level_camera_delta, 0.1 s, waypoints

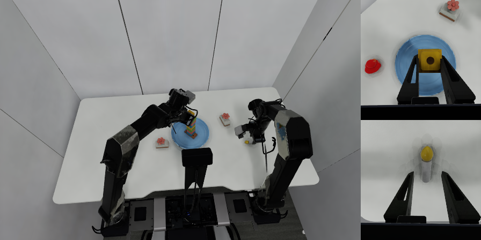R 346 840 455, 5 100 1, -5 -1 100, 43. L 31 695 503, 47 70 54, 76 -1 -65, 31. Camera 878, -1 83 56, 100 1 0

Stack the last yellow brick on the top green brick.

R500514500499500500499 L510512504500499501487
